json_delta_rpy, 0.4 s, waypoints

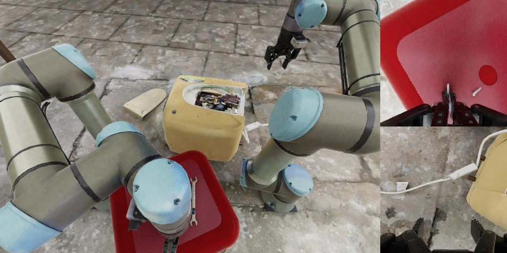R 451 -377 399, -1 0 -100, -17 99 0, 70. L -188 42 342, 0 0 -100, 99 -12 0, 5. Camera -271 1 888, 61 1 -79, 1 -100 -1

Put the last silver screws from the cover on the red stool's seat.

{"right": {"position": {"x": -0.1, "y": 0.2, "z": 0.0}, "rotation": {"roll": 0.0, "pitch": 0.1, "yaw": 0.0}}, "left": {"position": {"x": 0.1, "y": 0.1, "z": -4.9}, "rotation": {"roll": 0.0, "pitch": 0.0, "yaw": 0.1}, "grip": 0.02}}
